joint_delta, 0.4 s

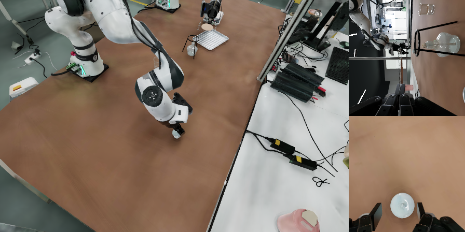R joints -20 40 1 -91 30 129 -103, 689 -684 94, 15 37 -92, 91 -42 -2, 60. L joints 11 28 -26 -133 -109 114 -105, 496 166 173, 22 -97 -8, -3 8 -100, 2. Camera 858 -1137 869, -22 53 -82, 88 47 7

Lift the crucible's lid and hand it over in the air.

R493521511517511508482499 L427522430465297503634498
